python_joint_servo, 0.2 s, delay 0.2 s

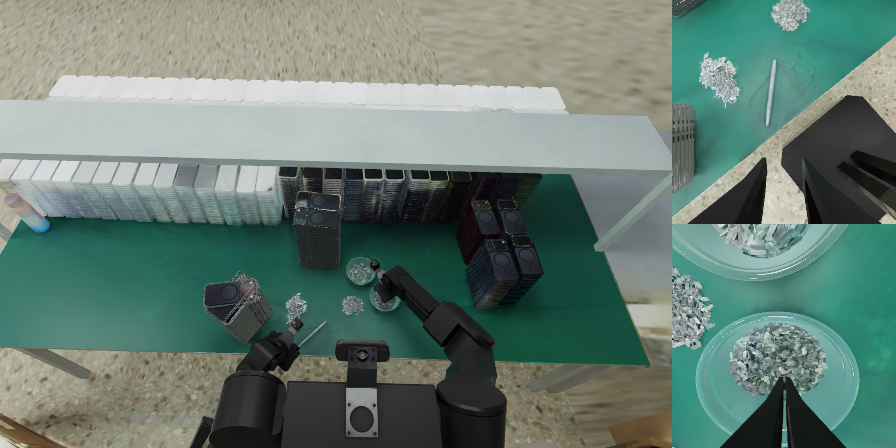R joints -38 18 57 -61 -41 1 70, 481 -136 59, 9 4 -100, 57 -82 2, 2. L joints -18 -24 -7 127 26 -18 -74, 245 173 192, 40 -31 -86, -63 -78 -1, 27. Camera -108 48 1356, 57 0 -82, 2 -100 1
right.servo_j([-0.670, 0.319, 1.001, -1.063, -0.723, 0.010, 1.221])
right.gripper.move(0.002)
left.servo_j([-0.315, -0.426, -0.119, 2.215, 0.446, -0.314, -1.294])
left.gripper.move(0.027)

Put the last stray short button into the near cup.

right.servo_j([-0.659, 0.314, 1.012, -1.069, -0.724, 0.012, 1.211])
right.gripper.move(0.000)
left.gripper.move(0.028)
